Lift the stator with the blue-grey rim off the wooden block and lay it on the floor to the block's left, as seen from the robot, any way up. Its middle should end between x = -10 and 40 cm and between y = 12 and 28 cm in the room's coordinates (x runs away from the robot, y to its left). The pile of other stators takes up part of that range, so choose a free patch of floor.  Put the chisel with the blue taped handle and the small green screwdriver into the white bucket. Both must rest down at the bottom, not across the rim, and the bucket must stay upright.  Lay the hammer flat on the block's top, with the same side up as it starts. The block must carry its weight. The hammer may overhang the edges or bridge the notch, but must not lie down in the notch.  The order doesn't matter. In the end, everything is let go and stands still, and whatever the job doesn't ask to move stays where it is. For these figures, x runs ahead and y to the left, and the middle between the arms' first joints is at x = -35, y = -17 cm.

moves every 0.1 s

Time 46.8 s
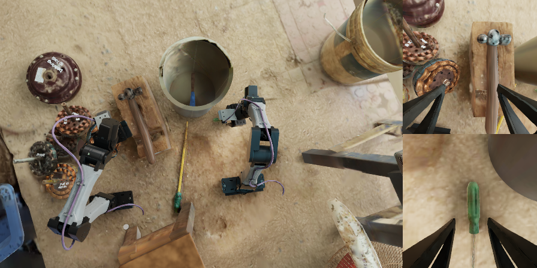C587 R533825287448585487480503598052 L415773272491589545593492536089

R501500504
R500500503
R500500503
hold
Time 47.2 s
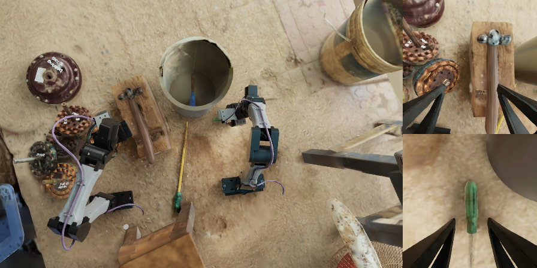C587 R533825288448585489480501598052 L415773272491589545593492536089

hold
hold
R500501501500500500492
R500502501500500500492
R500502501500500500460
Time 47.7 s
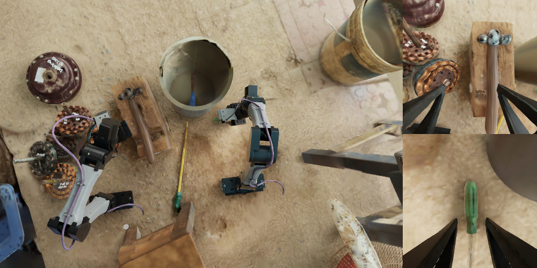C587 R533826288448585489480501598036 L415773272491589545593492536089

R500501501500500500460
R501501501500500500474
R501501501500500499481
R501501501500500499481
R501501501500500499481
R501489501
R501477501
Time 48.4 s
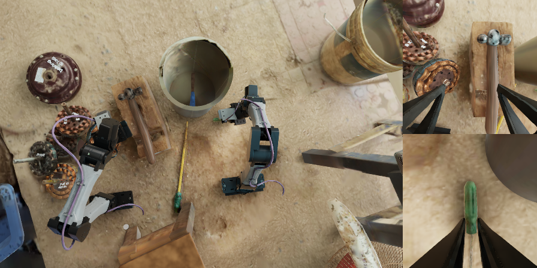C587 R532825288447584489480501598020 L415773272491589545593492536089

R499452498502499500490
R497430495504499500490
R494409491507499501490
R491399488509498502490
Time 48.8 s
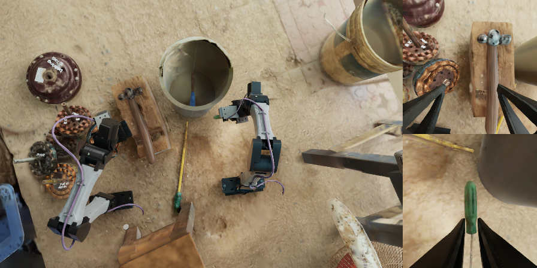C587 R533807290448585495480494598020 L415773272491589545593492536089

R488400482508498503490
R485403477507498504490
R481404476506498504490
R480404477507498504490
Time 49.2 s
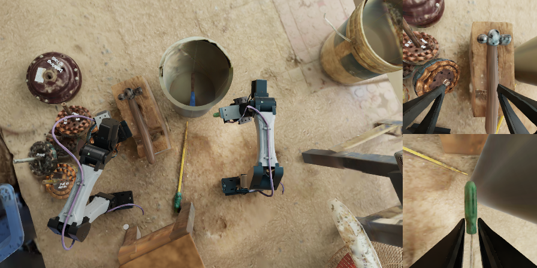C587 R530777289447585505478481596020 L415773272491589545593492536089

R478407482507500504490
R477412485507502504490
R474429497507506502490
R472444508507509501490
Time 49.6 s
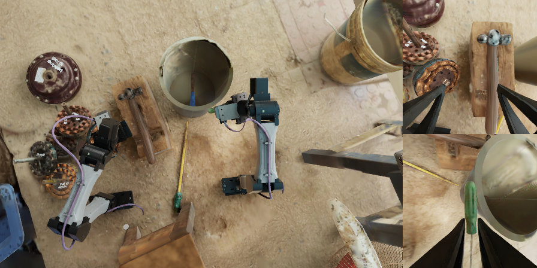C587 R523750290445582517478467592020 L415773272491589545593492536089

R466467531508515497490
R464483553510521493490
R465494565513523491490
R470495570516524491490
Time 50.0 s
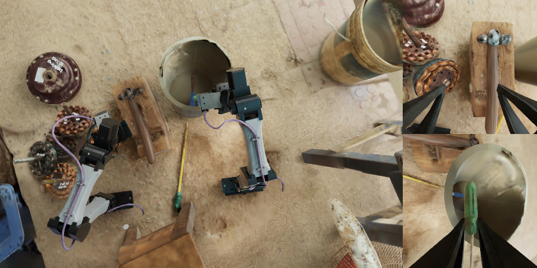C587 R509746303454584527486463592020 L415773272491589545593492536089

R480493560517522493490
R487488549516518494490
R494485534514514497490
R496483525512510499490
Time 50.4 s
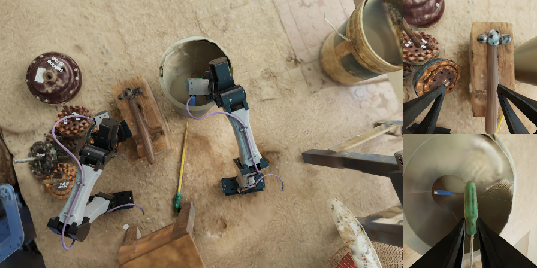C587 R505748315465585539494456590020 L415773272491589545593492536089

R498485516510507500490
R497485512508505501490
R496486509508504501490
R496486508507503502490
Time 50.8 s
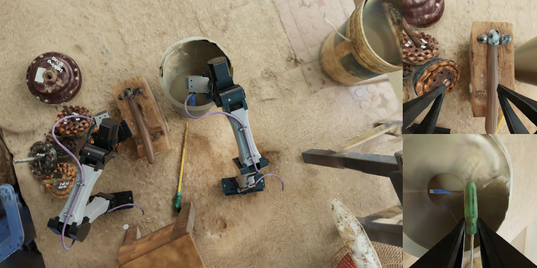C587 R505748317468584543497454589020 L415773272491589545593492536089

R496487507507502502490
R496487506506502502490
R496488505506502502490
R497489503504501501490
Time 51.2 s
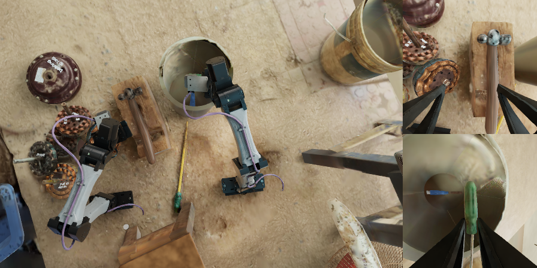C587 R504747318468583546499451587020 L415773272491589545593492536089

R499491502503501501490
R501492500
R501498499
R501499498
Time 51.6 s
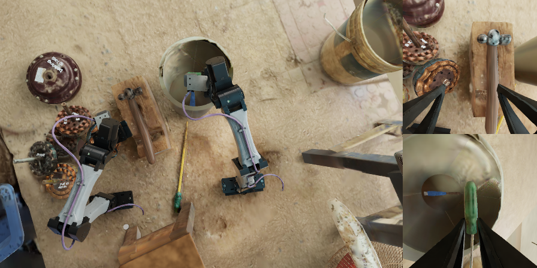C587 R504745319468582548500449586020 L415773272491589545593492536089

R501499498
R501499498
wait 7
R498511500497499497490
R495523502494498495490
R491541504489497490490
R487558508484496487490
R487573509481496484490
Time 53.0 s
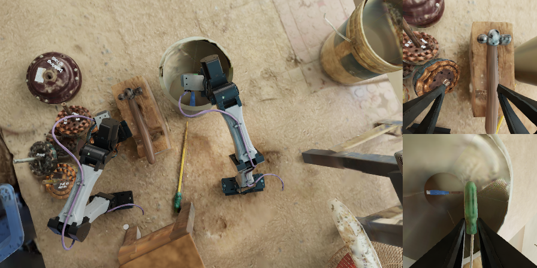C587 R501752320472587542495455589020 L415773272491589545593492536089

R490580505479497483490
R496578498481498484490
R498571495484498485490
R501570492485498486490
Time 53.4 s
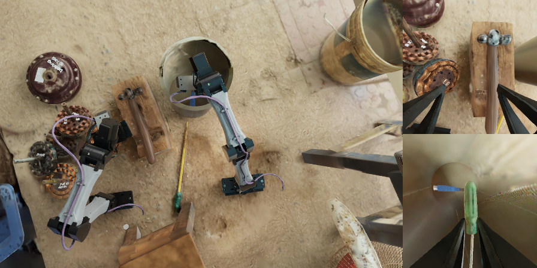C587 R499773319484596525488473596020 L415773272491589545593492536089

R501573493486498487490
R502578493486499487490
R502578493487499488490
R501571494489499489490
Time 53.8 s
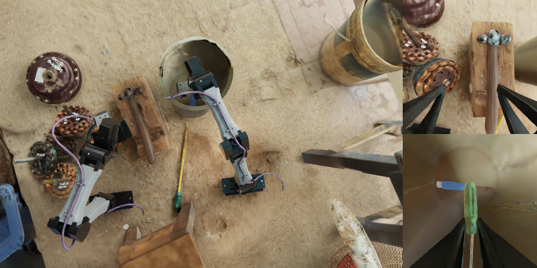C587 R500792316495599512485487598020 L415773272491589545593492536089

R501565494490500490490
R501554494492500492490
R501547493492500492490
R502538493493500493490
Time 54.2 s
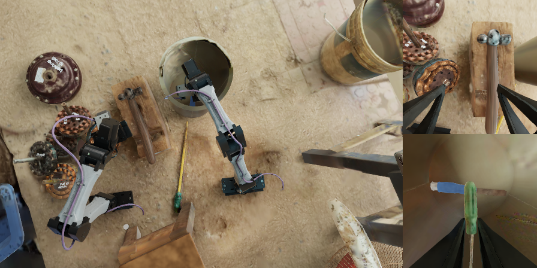C587 R500803316500600508484492598020 L415773272491589545593492536089

R502533493493500494490
R503529492493500495490
R504527492493500495490
R504526491493500495519
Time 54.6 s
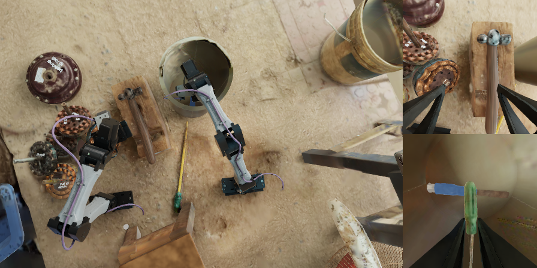C587 R499805316501600508484492598020 L415773272491589545593492536089

R504525491493500495519
R504524491493500495517
R504523491493500495500
R504523491493500495500
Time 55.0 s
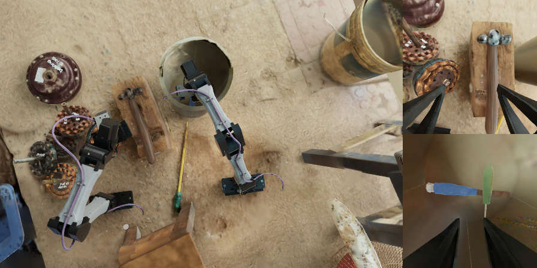C587 R499806316502600507485493599038 L415773272491589545593492536089

R504523491493499496500
R504519491494499496500
R503511493496499497500
R502503496
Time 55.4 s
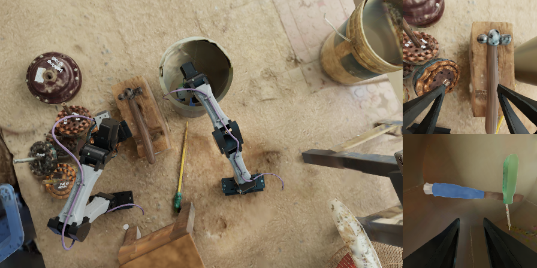C587 R500812314505600503484498599038 L415773272491589545593492536089

R501500498
hold
hold
hold
